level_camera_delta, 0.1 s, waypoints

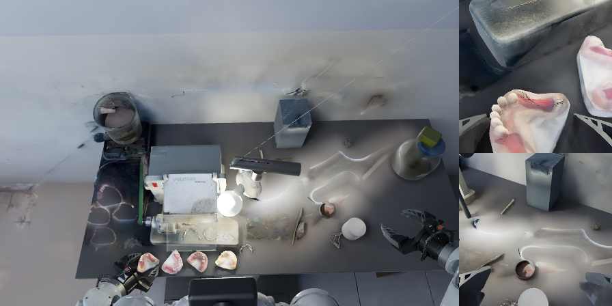R 485 953 239, -42 59 69, 86 1 52, 79. L -301 1241 160, 40 69 60, 83 1 -55, 74. Camera 1251, 0 90 44, 100 0 0

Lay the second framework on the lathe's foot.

R478514495 L496475494501500500501
